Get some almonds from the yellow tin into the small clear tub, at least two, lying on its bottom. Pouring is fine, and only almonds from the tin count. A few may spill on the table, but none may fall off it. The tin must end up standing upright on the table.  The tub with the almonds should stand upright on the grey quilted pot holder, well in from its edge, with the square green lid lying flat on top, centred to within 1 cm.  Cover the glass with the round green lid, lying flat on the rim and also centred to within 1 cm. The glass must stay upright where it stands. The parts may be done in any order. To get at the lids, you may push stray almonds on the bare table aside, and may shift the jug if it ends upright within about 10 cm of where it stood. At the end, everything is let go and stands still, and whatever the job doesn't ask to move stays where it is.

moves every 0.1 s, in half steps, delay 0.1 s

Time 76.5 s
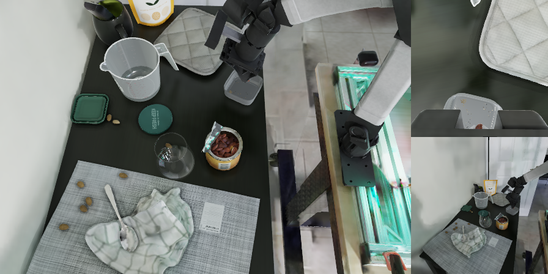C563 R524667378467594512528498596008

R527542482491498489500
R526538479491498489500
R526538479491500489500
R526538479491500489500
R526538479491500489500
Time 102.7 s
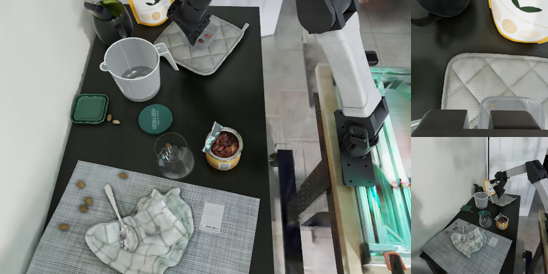C563 R490666408464591521548499588002

R503508497
R501506496
R503506497
R501504496
R503504497
R503504497
R503504497
R503504499
R501504496
R501504498
R503504499
R501504498
R501504498
R501504498501500498522
R501502498501500498522
R500500500502502501515
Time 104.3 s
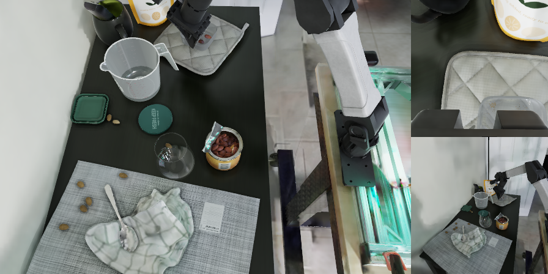C563 R490667407465592519548500588018

R499488504
R497486503
R497486503
R497484503
R499484504
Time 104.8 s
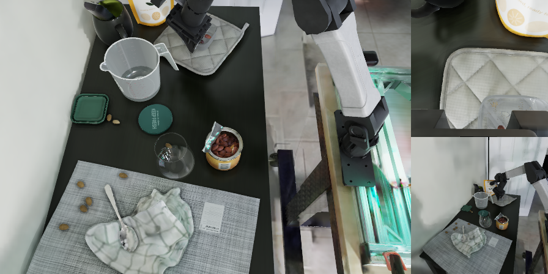C563 R490669407465592518548501588024

R497474503
R496464505507500504500
R492440506509500510500
R490416509512500515500
R491420508512500515500
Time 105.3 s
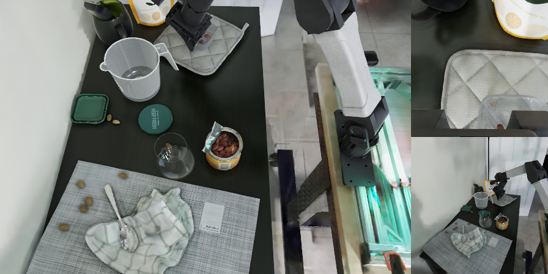C563 R490665408463591520548500588024

R495438502509498511500
R501454479507494511500
R506462458505492510500
R507460435505490510500
R496452420506488515500
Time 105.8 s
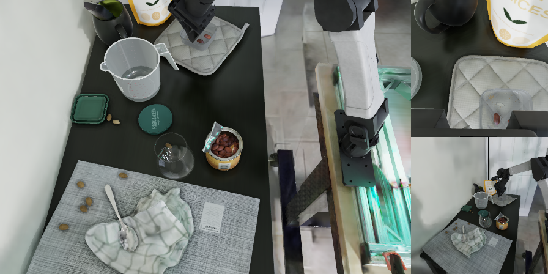C563 R492657404458587524547499588024

R489452409506488515500
R487462407504490514505
R487474409502492511505
R486482411501494509500
R481486413501494509500
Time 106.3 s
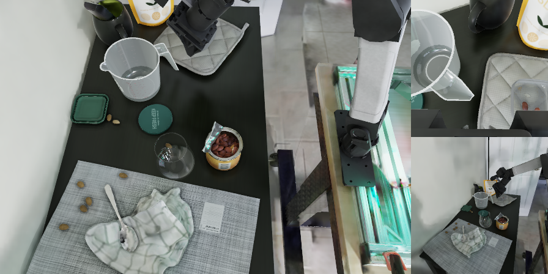C563 R490651387449583523540500592028

R476488416503494510500
R475488419504496508500
R468492421504496508500
R463494424504496508500
R461498428504498508500
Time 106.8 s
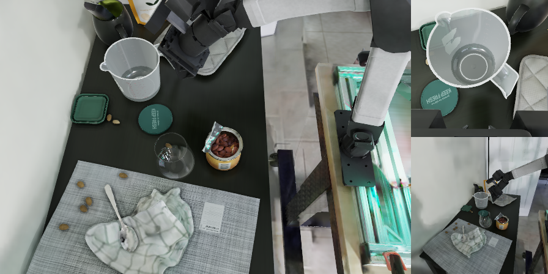C563 R484651369443580520534501594028

R456502432504498508506
R450506436504498508506
R447514439502496505500
R438528445502496501500
R428534452502496501500
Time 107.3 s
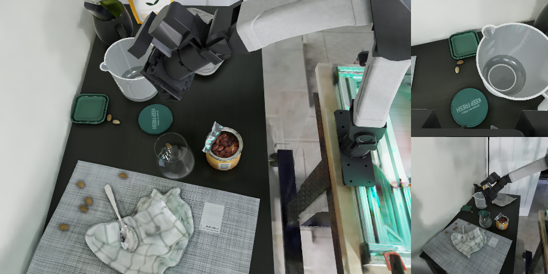C563 R474652353438576518528501596034

R416526456502496505500
R408514466504494508500
R402512471504494508500
R400516476504494508500
R402522483504492506500
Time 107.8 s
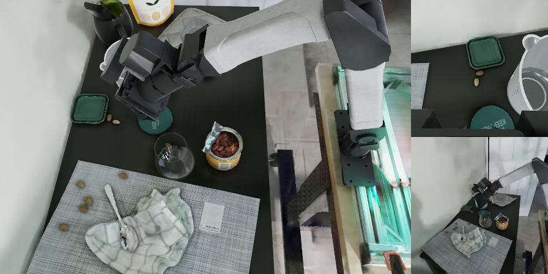C563 R459658345435574516524501597034

R408524490502492505500
R417522495503492503500
R430520495503490503500
R454514493504490501500
R464518494503490499500
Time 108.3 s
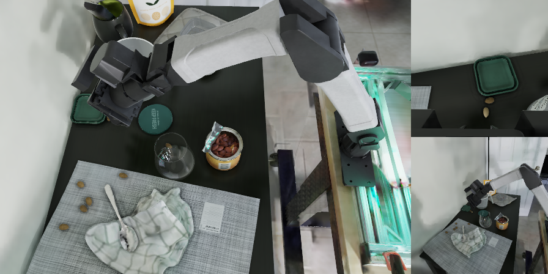C563 R445661345432572515522501597034

R465520497503490499500
R463522498501490498500
R469524498501490496500
R473522499501490496500
R473520499501490496500
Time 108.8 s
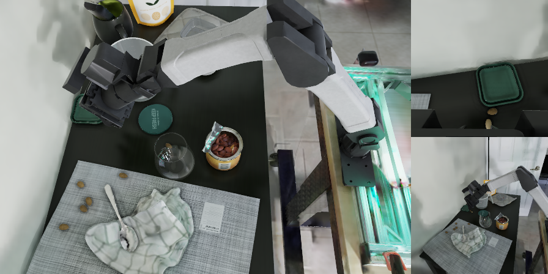C563 R440663345431571514520500598034

R473520499501492498500
R473520499503492499500
R481520500501492496500
R485518501501492496500
R487516500501494498500
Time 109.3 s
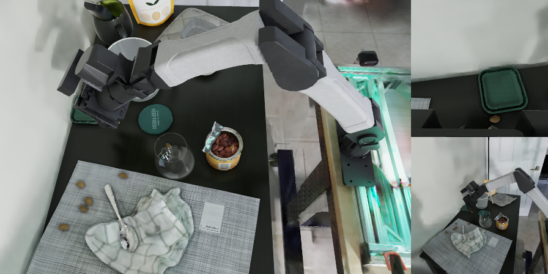C563 R437664345431572512518500598034

R489514501
R489514501
R489516501
R491514501
R497510501
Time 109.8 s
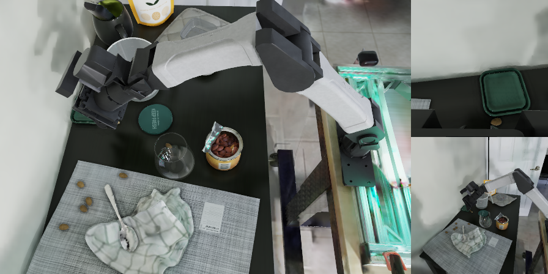C563 R436665345431572511516500599034

hold
R499496504
R499496504
hold
hold
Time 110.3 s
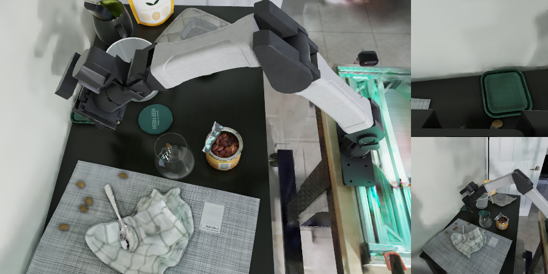C563 R436665345431572511515500599034

hold
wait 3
R480510508
R460516518
R464516517
R468518519
